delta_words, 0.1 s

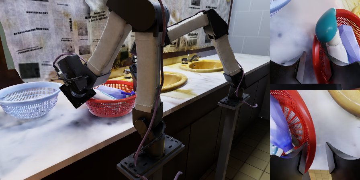R 18 294 867, -41 85 33, 83 21 51, 44. L -216 295 723, -33 43 84, 73 -44 52, 43. Camera 367, 0 33 94, 100 0 0

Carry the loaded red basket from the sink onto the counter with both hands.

R right 23 up 61 near 3 tipright 2 close 1 L right 7 up 47 near 19 cw 2 tipright 1
